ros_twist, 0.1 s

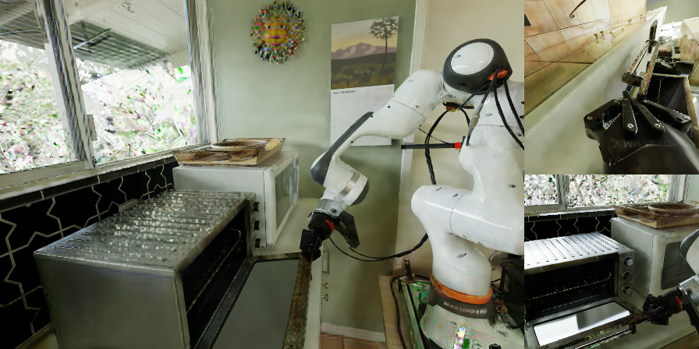R 378 51 67, 28 81 -52, 17 50 85, 0. Camera 239 661 476, 37 -90 -22, -93 -37 -4

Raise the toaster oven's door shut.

twist: {linear: {x: 0.011, y: 0.014, z: 0.088}, angular: {x: -0.07, y: 0.03, z: -0.21}}
gripper: {position: 0.000}
